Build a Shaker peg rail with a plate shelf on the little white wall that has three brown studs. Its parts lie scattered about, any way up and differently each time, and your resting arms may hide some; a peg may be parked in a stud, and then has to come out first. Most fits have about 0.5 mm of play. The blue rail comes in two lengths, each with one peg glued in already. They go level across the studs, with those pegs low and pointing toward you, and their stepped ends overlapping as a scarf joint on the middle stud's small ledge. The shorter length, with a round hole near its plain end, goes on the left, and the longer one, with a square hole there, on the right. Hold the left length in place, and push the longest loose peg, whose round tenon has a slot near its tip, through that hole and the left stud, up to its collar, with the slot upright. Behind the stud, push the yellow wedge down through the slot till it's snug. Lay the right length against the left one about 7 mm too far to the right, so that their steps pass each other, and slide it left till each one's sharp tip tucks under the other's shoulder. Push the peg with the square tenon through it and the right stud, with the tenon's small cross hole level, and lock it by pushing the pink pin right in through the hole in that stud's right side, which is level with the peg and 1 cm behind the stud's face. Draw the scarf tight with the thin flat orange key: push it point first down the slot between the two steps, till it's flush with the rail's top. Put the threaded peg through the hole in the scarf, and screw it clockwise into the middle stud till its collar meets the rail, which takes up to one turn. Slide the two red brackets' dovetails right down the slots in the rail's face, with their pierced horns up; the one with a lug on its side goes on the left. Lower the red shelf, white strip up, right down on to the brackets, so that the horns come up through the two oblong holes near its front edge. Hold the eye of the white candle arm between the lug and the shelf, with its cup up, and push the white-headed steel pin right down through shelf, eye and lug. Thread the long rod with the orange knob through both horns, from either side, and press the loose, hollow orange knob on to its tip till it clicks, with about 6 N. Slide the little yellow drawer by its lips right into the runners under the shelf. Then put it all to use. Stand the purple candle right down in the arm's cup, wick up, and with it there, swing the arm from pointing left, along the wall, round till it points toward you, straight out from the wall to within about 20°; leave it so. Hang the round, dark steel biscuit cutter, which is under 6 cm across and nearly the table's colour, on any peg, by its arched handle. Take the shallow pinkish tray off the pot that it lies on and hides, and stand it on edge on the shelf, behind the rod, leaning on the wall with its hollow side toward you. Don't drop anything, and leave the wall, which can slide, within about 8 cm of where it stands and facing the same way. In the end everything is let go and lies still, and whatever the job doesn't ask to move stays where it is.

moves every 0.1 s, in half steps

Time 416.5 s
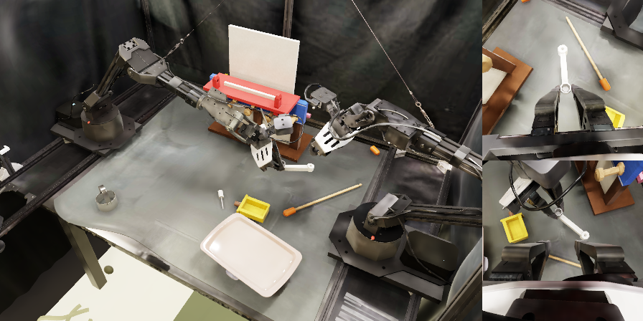C543 R546663437461580545429504430032 L527688453562578507505505400019

L408442506499512516490
R489502498493500502500 L406444515499512516490
R477502496486502501500 L403446521498512517490
R456504498470508497500 L398452527498512517490
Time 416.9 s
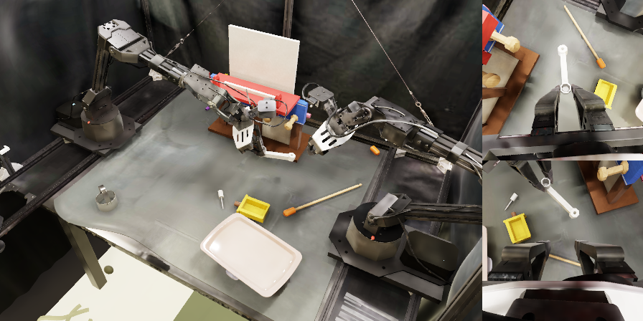C543 R544663437461583541428500431032 L512677457555583503497505400019

R439504499460514494500 L396458535498512517490
R417510506450518487500 L392460545498512517490
R406514512447520482500 L391464552498512517490
R397524515448520477500 L387470565495512517490
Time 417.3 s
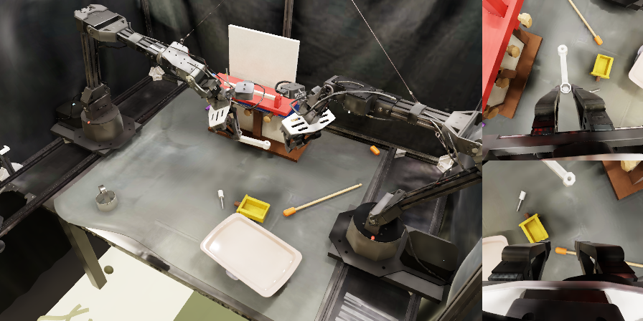C543 R532664439471593522420489441032 L496669463549587498488504401019

R399530514449520476500 L386478572495512517490
R398538508455518475500 L383482583494514516490
R400544504458518475500 L381488587494516516490
R404550497462514476500 L379494596492514512490
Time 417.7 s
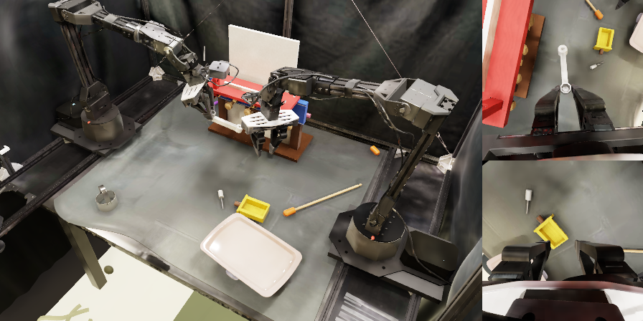C543 R513673442489599493410487457032 L475661479541591490476500403019

R406552494463514478500 L376500598489514509490
R413554492466512478500 L376508598490514502490
R416552492468512479500 L376516598490514496490
R423550495471512482500 L377526591492512485490
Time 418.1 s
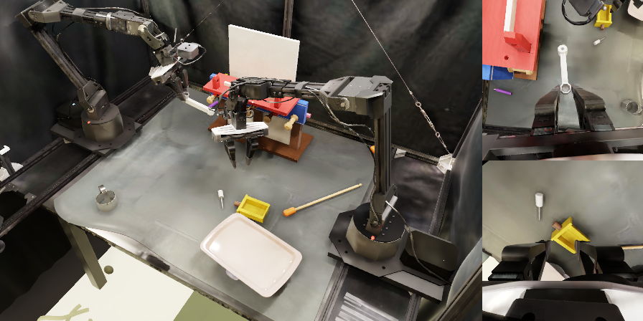C543 R497685442502596473405493468032 L453658498544588481464498407019

R426546501471512485500 L380534586495512479490
R438540512474512487500 L403536572501510472490
R447534520478510488500 L428532562506508470490
R459522528483510492500 L469520555503508479490
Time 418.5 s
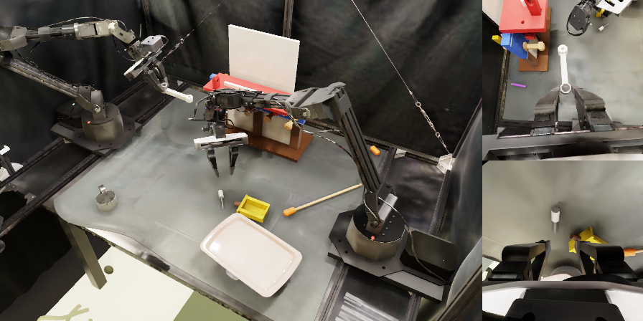C543 R486696444509590457403498475032 L437659512560578481456512411019

R469514534486510495500 L499506555499506486490
R483514528490510496500 L529498564488508495490
R491514516493506499500 L550496572479510503490
R496512502 L556500572473508506490
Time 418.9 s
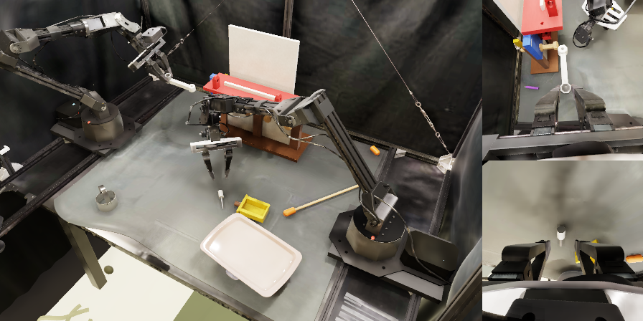C543 R483703448510586451402500480032 L440657524563574477451515414019

R497510492 L553506561471506506490
R498496493 L547512534476504505490
R501488493 L545514513482502505490
R504480493 L541514494486502504490
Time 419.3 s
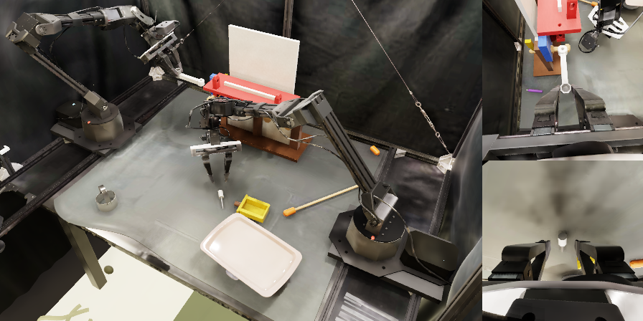C543 R483706448509586451402500481032 L447657530561573469448507415019

R503478494 L539512484489502503490
R500478497 L529512486489500503490
R497478497 L518512492490500505490
R497482497 L512514495490498505490
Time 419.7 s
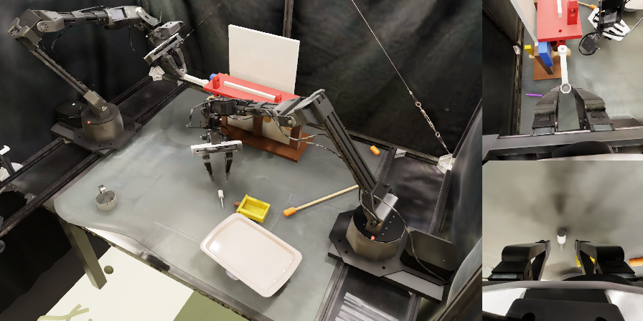C543 R483704447509587451402499481032 L450657529560573468447506415019

R499490499 L510512495492498503490
R499494499 L508514494492498503490
L507514495492500503490
L505512494492500503490
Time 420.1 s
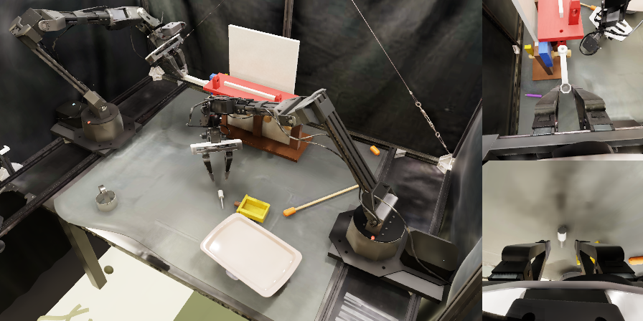C543 R483703447509587451402499481032 L451658529560573467448504415019

L504508496
L501504499
hold
hold
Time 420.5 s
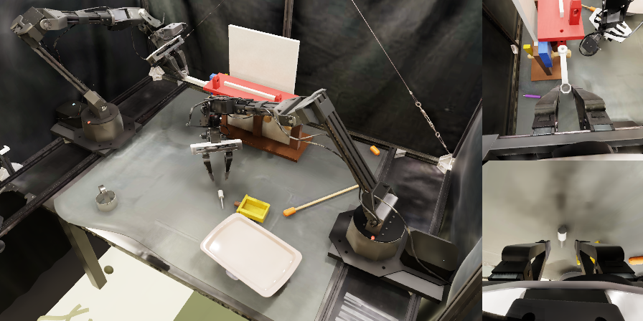C543 R483703447509587451402499480032 L451659529560572465448502415019

hold
L501500499
L503498497
L504498496
L506496497
L506496497
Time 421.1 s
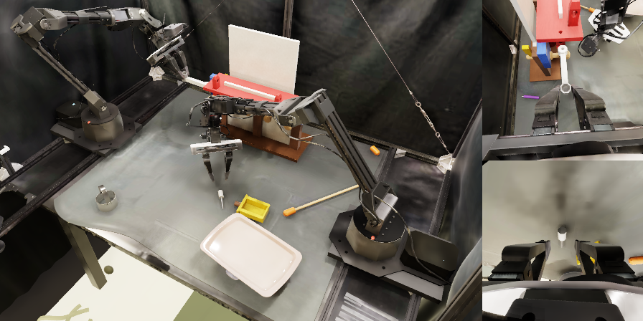C543 R483703447509587451402499480032 L452659528559572464448501415019

L506494500
L506494500
L507494501
L507494501
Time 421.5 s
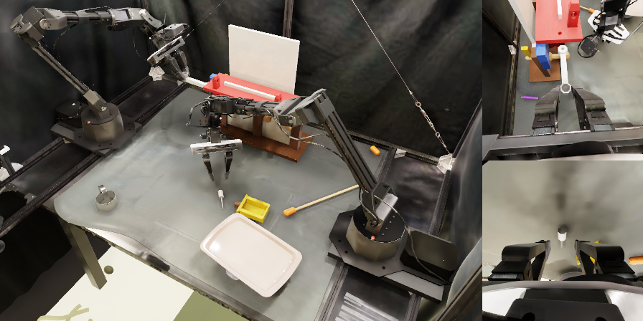C543 R483703447509587451402499480032 L452659527559572464448501415019

L507494501
L507494501
L507496501
L507494501
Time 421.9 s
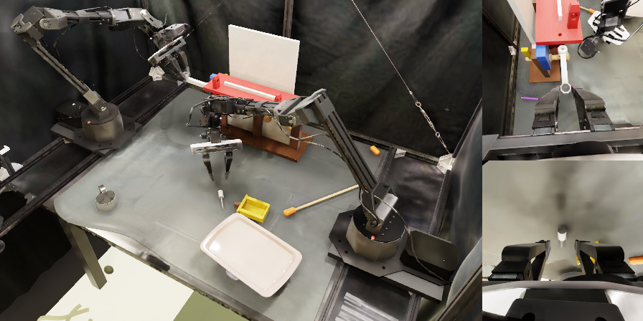C543 R483703447509587451402499480032 L453658527559572464448501415019

L509494502
L509496502
L508496500
L510494501
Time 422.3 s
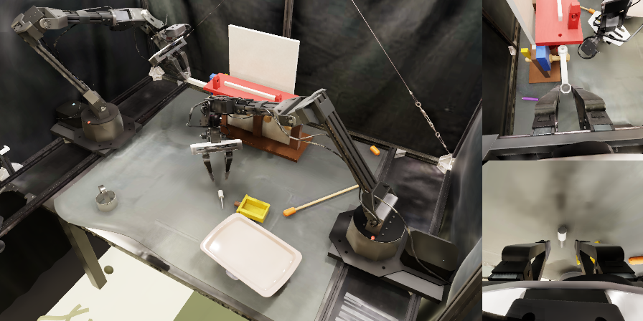C543 R483703447509587451402499480032 L454659526559572464448501415019

L511494499
L500500500500500500490
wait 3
L497500503
L492500506
L489500506
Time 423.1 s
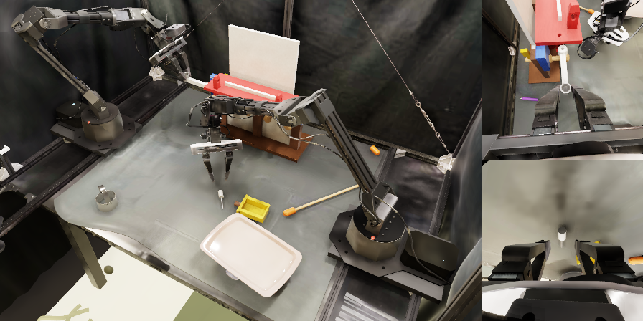C543 R483703447509587451402499480032 L453658526559572464448500415019

L486500509
L491498510503498500490
L495494512504496498490
L496496507
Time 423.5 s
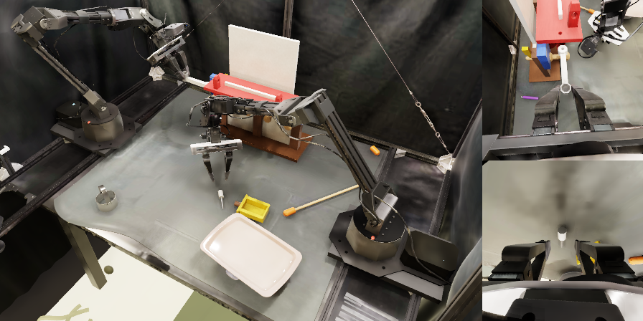C543 R483703447509587451402499480032 L452658527559572464448500415019

L496496507
L496498507
L496500507
L496500507
L497500506
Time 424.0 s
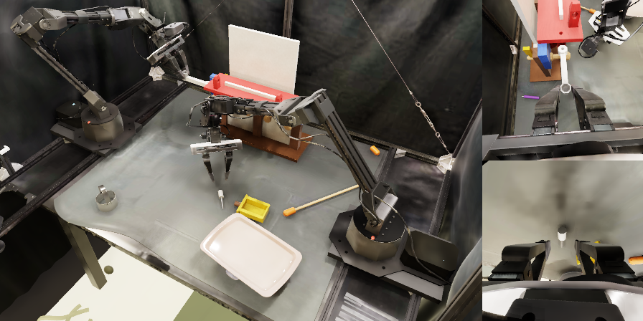C543 R483703447509587451402499480032 L452658528560572465449501414019

L497500503
hold
hold
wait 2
L504498498503502500490
